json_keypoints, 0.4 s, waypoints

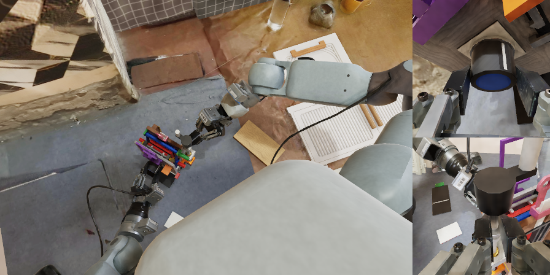R 335 -62 311, -4 87 -49, 100 4 -1, 10. L 370 64 160, 70 -60 -38, -66 -34 -67, 43. Camera 98 18 1202, 25 -15 -96, -52 -85 0
{"right": {"points": [340.6, -166.7, 369.0, 320.5, -62.7, 310.8, 350.4, -61.4, 310.3]}, "left": {"points": [285.5, 136.5, 205.9, 348.8, 53.5, 139.0, 390.2, 75.0, 180.8]}}

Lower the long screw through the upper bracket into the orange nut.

{"right": {"points": [341.8, -166.1, 349.0, 326.5, -61.9, 290.6, 346.4, -61.0, 290.3]}, "left": {"points": [285.5, 136.5, 205.8, 353.3, 55.7, 143.3, 386.0, 72.8, 176.3]}}
